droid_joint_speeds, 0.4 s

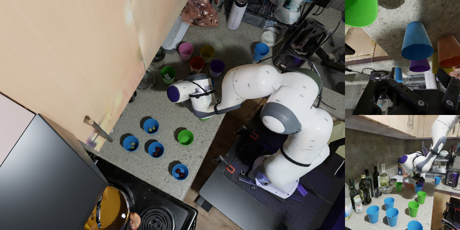R joints -21 19 20 -129 -62 119 141, 486 -159 134, -11 -68 -73, 99 -15 -1, 87. Camera 285 389 1424, 17 -22 -96, -79 -61 0

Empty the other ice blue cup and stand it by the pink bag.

[0.04, 0.06, 0.02, 0.04, 0.01, -0.02, 0.03, 0.00]
